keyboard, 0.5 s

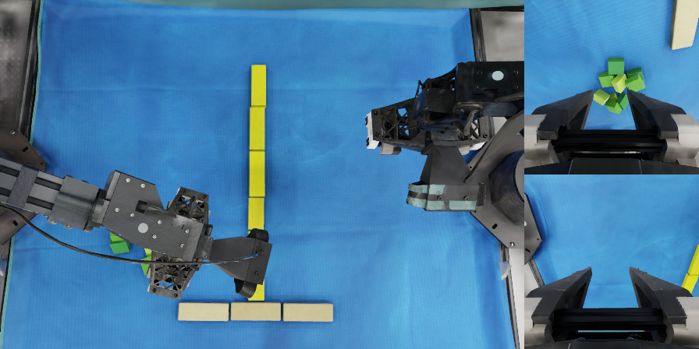R 229 636 198, 1 100 0, -100 1 1, 47. L -121 712 59, -21 98 6, -25 0 -97, 43. Camera 801, 2 97 23, 100 -2 0

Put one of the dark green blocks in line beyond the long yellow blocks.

L> a4 f20 w1
